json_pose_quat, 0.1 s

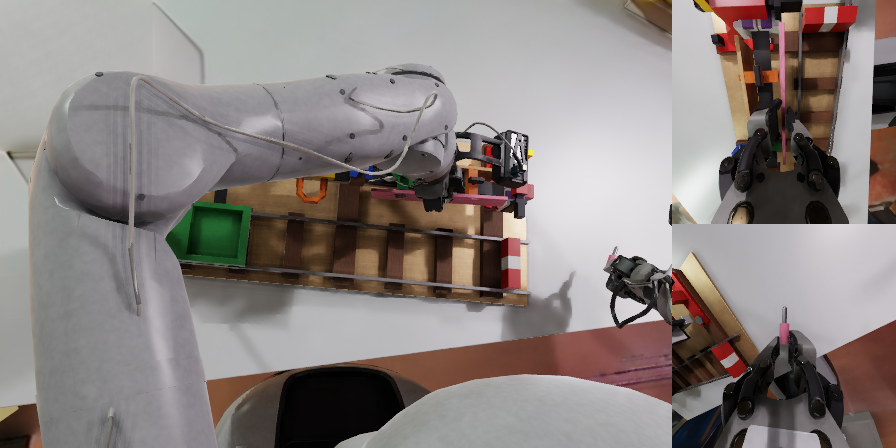R 272 -356 78, 40 -2 -92, -55 -81 -22, 11. L 379 -71 123, -5 -45 -89, -99 13 0, 5. Camera 155 195 868, 23 -14 -96, -3 -99 14
{"right": {"position": [0.272, -0.356, 0.078], "rotation": [0.053, -0.929, 0.307, -0.199], "gripper": 0.011}, "left": {"position": [0.379, -0.071, 0.123], "rotation": [0.173, 0.643, -0.730, 0.154], "gripper": 0.005}}

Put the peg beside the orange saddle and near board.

{"right": {"position": [0.278, -0.302, 0.089], "rotation": [0.145, -0.938, 0.250, -0.190], "gripper": 0.000}, "left": {"position": [0.379, -0.073, 0.118], "rotation": [0.136, 0.652, -0.735, 0.124], "gripper": 0.000}}
